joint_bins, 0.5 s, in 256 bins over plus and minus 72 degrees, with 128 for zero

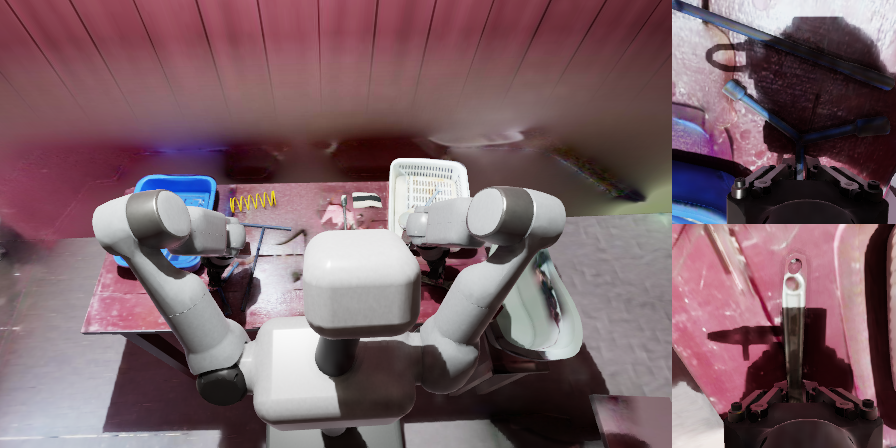R joints 94 74 -151 128 88 -37 -29, 280 -341 23, -12 -32 -94, 94 -35 0, 17. L joints 90 76 -30 -126 -76 32 28, 297 349 20, -6 33 -94, -98 -17 0, 11. Camera -178 12 1158, 51 -4 -86, -5 -100 1

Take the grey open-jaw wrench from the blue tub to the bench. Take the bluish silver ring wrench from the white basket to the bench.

128 133 126 128 131 133 128 87 129 131 129 128 126 126 127 72
